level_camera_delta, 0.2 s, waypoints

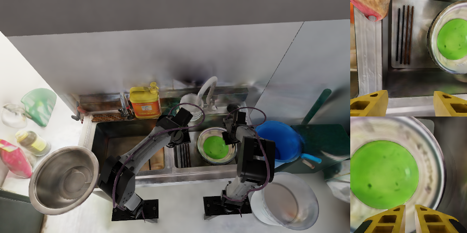R 274 945 440, 1 96 29, 99 -6 15, 9. L 7 814 376, 18 95 25, 97 -21 12, 42. Camera 1140, -2 85 53, 100 2 0

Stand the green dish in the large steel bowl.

R508521512503499496491 L523524514502497498495
